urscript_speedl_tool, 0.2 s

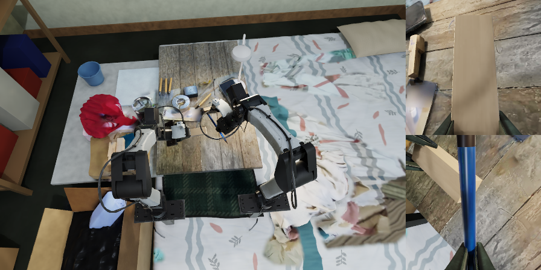R 49 807 467, -49 87 12, 67 28 69, 8. L -94 874 481, 73 60 33, 13 35 -93, 31. Camera 986, -2 88 48, 100 2 0

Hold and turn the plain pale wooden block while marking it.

speedl(in_tool([-0.030, 0.198, 0.181, -0.67, -0.62, 0.75]), a=5) # right
rq_move(255) # right
speedl(in_tool([-0.128, 0.069, -0.019, -0.69, -0.29, -0.48]), a=5) # left
rq_move(255) # left
